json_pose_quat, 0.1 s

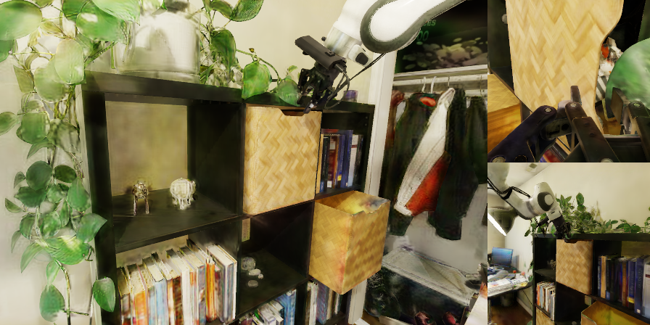R 567 88 687, 58 -2 -81, 81 0 58, 35. Camera 78 695 646, 77 -61 -18, -61 -79 3
{"arm": {"position": [0.567, 0.088, 0.687], "rotation": [0.222, 0.674, 0.673, 0.210], "gripper": 0.035}}

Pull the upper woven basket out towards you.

{"arm": {"position": [0.586, 0.090, 0.664], "rotation": [0.225, 0.672, 0.671, 0.218], "gripper": 0.034}}
